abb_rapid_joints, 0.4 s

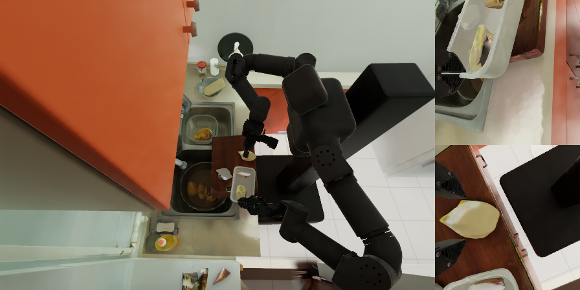R joints 101 -151 -71 -143 21 53 81, 207 -7 98, -2 -1 -100, 42 91 -2, 59. L joints -63 107 -110 -145 -85 -7 -21, 255 263 79, 50 -32 -80, 8 94 -32, 2. Camera 370 481 1120, 1 -46 -89, -100 -1 0
T_ROB_R: MoveAbsJ [101.0,-151.2,-70.9,-143.5,21.1,53.4,81.4], vmax, fine, tool0;
T_ROB_R: g_MoveTo 58.8;
T_ROB_L: MoveAbsJ [-63.3,107.0,-110.3,-144.7,-85.4,-6.7,-20.8], vmax, fine, tool0;
T_ROB_L: g_MoveTo 2.4;

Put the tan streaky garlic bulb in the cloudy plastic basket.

T_ROB_R: MoveAbsJ [104.0,-152.7,-67.0,-138.1,22.6,51.1,77.6], vmax, fine, tool0;
T_ROB_R: g_MoveTo 89.0;
T_ROB_L: g_MoveTo 0.0;
